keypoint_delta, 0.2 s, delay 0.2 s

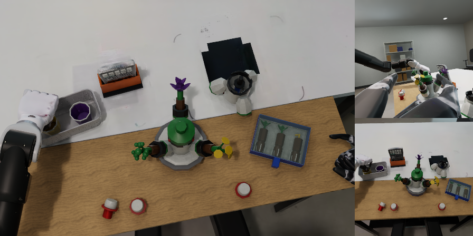R 323 783 209, -94 -33 10, 7 12 99, 63, tips 1 83 170, 0 160 180, -12 94 122, -29 102 125, -46 105 121. L -320 949 361, -17 98 5, 21 -2 98, 1, tips -2 114 155, -2 145 159, 11 110 106, 31 106 108, 49 108 108. Camera 1005, 0 94 35, 100 0 0

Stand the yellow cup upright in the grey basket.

R500500500500499496501500504t500500500i500499500 L499511500501500494502500503t500500500r500500500
